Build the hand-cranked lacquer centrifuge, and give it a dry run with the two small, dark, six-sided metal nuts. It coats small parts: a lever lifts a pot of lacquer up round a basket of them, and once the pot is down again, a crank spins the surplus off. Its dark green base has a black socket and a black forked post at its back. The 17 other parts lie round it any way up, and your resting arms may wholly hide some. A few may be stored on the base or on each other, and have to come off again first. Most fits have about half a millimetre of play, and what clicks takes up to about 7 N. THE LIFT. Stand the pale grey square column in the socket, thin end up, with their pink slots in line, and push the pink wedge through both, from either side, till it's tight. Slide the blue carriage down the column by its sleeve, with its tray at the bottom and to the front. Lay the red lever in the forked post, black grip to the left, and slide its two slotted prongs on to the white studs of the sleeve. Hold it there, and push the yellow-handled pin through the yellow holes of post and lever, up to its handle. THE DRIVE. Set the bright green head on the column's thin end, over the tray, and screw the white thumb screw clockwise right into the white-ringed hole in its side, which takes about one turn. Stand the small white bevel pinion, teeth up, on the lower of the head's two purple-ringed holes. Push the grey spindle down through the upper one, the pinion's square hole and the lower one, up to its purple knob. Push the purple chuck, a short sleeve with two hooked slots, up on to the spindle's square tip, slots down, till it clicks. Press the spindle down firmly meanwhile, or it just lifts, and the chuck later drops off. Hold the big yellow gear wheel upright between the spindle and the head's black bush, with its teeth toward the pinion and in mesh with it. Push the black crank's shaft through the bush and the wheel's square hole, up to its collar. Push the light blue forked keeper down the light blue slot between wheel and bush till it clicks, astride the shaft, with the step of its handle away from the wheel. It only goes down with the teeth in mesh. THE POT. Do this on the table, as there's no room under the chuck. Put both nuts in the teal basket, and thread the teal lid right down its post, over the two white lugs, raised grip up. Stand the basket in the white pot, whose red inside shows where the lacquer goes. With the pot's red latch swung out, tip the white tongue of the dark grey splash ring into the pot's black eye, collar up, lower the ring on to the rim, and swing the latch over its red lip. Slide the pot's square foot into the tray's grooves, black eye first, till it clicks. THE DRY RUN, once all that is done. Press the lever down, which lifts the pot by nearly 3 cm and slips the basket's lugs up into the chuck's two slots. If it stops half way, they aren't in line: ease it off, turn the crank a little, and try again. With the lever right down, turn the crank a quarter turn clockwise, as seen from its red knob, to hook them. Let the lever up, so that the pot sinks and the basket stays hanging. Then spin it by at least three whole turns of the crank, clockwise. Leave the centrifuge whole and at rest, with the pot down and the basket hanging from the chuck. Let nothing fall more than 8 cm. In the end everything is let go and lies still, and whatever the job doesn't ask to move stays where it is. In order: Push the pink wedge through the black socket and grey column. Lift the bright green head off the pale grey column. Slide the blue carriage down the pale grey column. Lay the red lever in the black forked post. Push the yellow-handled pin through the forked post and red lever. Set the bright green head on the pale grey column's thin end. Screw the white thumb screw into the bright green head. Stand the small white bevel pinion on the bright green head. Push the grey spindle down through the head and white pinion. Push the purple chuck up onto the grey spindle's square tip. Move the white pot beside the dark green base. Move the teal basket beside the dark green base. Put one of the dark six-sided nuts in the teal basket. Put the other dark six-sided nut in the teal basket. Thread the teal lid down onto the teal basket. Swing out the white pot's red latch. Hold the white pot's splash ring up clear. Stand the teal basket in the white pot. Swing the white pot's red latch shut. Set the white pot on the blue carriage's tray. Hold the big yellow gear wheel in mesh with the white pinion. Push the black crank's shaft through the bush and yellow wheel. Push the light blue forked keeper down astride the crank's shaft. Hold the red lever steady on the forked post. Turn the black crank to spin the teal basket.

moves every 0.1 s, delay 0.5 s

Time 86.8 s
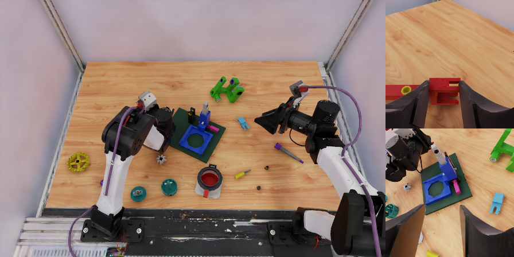C559 R551681372424518562563540566046 L441718412431501572572491569038

L500503500
L501506501
L501507501
L501509500
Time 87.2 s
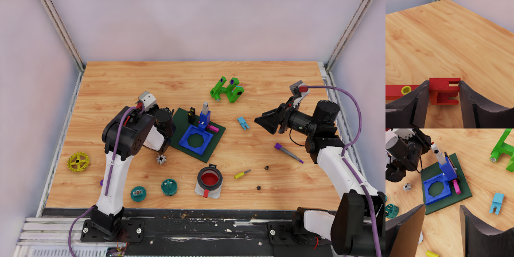C559 R551681372424518562563540566046 L441718412431501572572490569038

L501508500
L501506501
L501504501
L501501501
L501499501
L501499502
